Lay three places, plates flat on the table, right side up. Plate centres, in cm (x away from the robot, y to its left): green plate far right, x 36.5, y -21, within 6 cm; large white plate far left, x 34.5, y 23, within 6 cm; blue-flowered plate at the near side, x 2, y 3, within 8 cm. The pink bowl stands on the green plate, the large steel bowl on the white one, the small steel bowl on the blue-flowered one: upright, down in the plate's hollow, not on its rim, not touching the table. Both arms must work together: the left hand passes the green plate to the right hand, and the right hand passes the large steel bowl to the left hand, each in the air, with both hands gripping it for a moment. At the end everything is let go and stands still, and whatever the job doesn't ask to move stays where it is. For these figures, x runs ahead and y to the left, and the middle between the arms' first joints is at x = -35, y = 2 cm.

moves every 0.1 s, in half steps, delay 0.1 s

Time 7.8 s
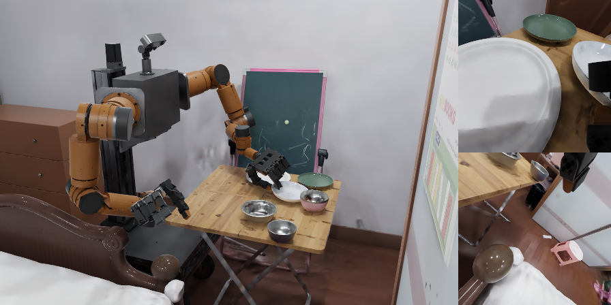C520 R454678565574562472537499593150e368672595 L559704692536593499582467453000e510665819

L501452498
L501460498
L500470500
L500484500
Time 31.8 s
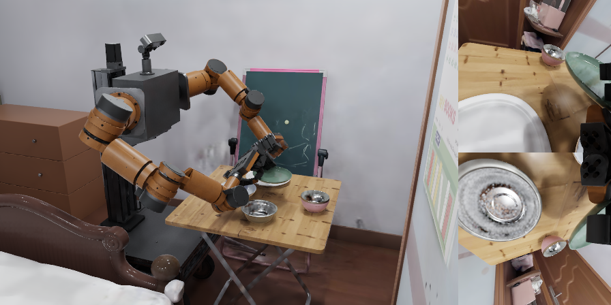C520 R536682669564575516432565466000e448641577 L546681694523581446511442419026e529638800

L499498502
L499496502
L501492507
L499486511e548472547
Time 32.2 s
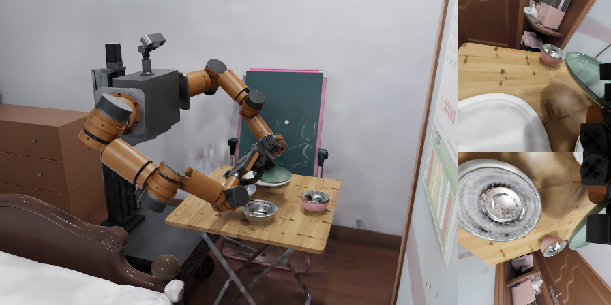C520 R536682669564575516432565466000e448641577 L546681694523581446511442419026e533636804

L501472516e544466543
L498464519
R502496490500502500500 L502454523498500499515
R505492480499504502500 L505448527498500499515
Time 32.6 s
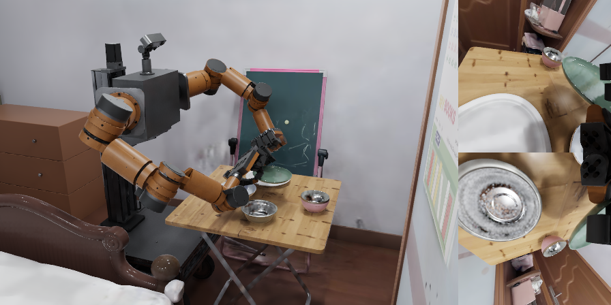C520 R536682668564575516432565466000e447640575 L546674698523581446511442419037e543628816

R510488456497510505500 L516464517501488503500
R515484436497512507500e477490445 L529480505501474503500
R520482421498516510500e471488440 L537508487501458503500
R522480411498520510500 L543534470504446506500
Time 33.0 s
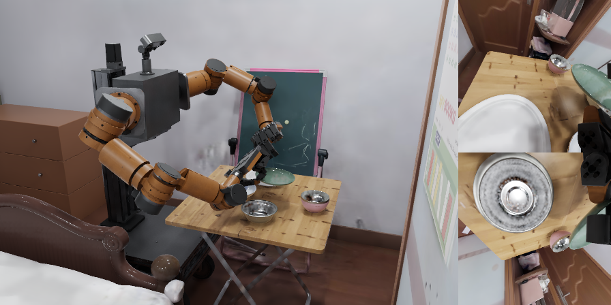C520 R540679655561579508425560472000e444637566 L553671699534582453529444423041e545628826

R521484408498518510500 L523544475503444508500
R522488407498518510500 L509544482501446507500
R512494446497510505500 L498528490500468509500e453578506
R513494449497510505500 L488518503498470508500e452568508
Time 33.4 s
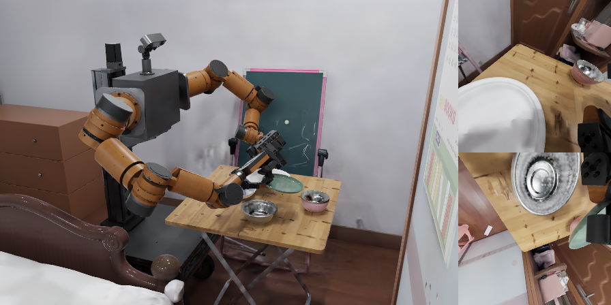C520 R543676639556583500419555480000e439633556 L556681695544585470557448437041e538643830

R510496460497508505500 L496512509499474502500
R511492448497512505500 L482522514501468507500
R519494418498518510500e474490470 L473526538503450504500
R522494407497518512500 L452528555500450509500
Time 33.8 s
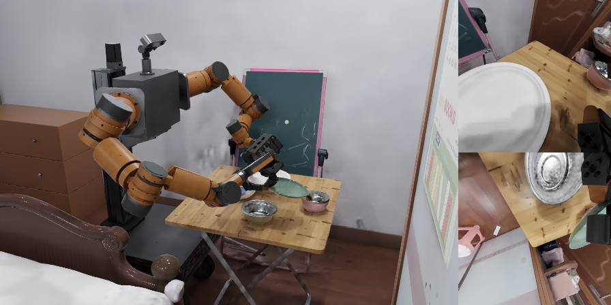C520 R547675625550586493414549487000e436630551 L552687701550586487574450456041e525656829

R522496411496518509500 L445520569500452509500
R522498415496518509500 L437514581501452507500
R517502433497514507500 L434510588500454504500
R511502448497510505500 L432504592500456504500
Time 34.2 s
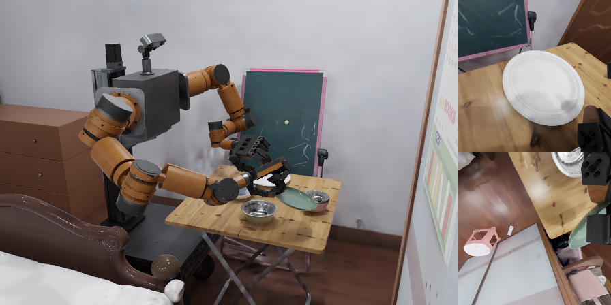C520 R551675607542589484409542497000e432626546 L538691718547588507587454485041e505668827

R507502468498506504500 L440502580500464504500e418522490
R505500485e494508499 L447500565501472503500e438512491
R503502495e493512501 L470496541500482500500
L483498523499490502500
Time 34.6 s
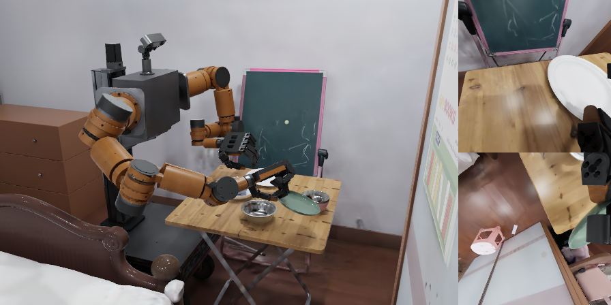C520 R552676603541590483409541499000e431626545 L525692732542589517590456503041e490672825

L498496514500492500500
L505496504
L507494503e512496494
L510494502e513496495
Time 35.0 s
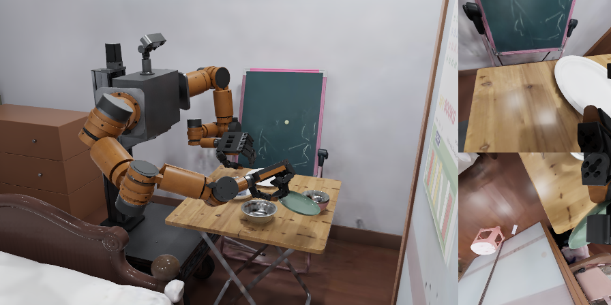C520 R552676603540590483409541499000e431627545 L524693734541589519590457505041e487673825

L511494501
L509496504
L505496503
L504498500
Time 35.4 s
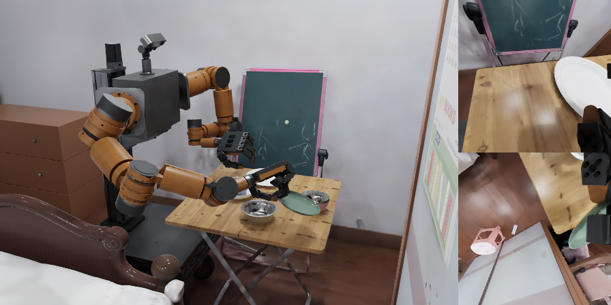C520 R552676603540590483409541499000e431627545 L525692734542589519590457506041e488672824

hold
hold
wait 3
R498506499 L500508500
R498510499500502500500 L500516500
